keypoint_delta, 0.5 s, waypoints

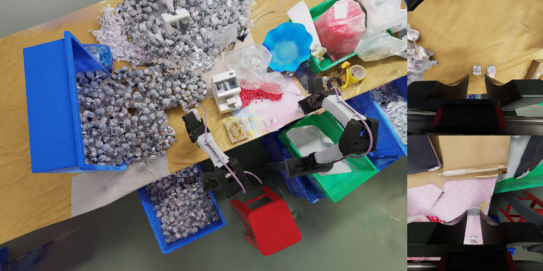R 544 1085 329, 29 95 15, 40 2 -92, 31. L -33 1069 177, -11 95 29, 94 0 33, 41. Camera 1117, 0 99 16, 100 0 0

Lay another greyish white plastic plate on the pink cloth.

R499503501511499490502498509 L501502500495501498504501501
